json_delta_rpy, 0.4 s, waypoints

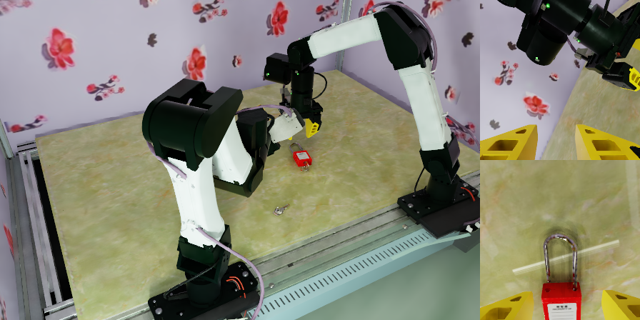R 337 -128 55, -4 0 -100, -27 -96 1, 47. L 261 30 188, 78 -63 -1, -36 -42 -83, 26. Camera -492 481 693, 72 -37 -58, -46 -89 0

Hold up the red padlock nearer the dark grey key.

{"right": {"position": {"x": -0.5, "y": 2.6, "z": 11.6}, "rotation": {"roll": 0.3, "pitch": -1.8, "yaw": -0.1}, "grip": 0.49}, "left": {"position": {"x": 0.0, "y": 0.1, "z": 0.2}, "grip": 0.28}}
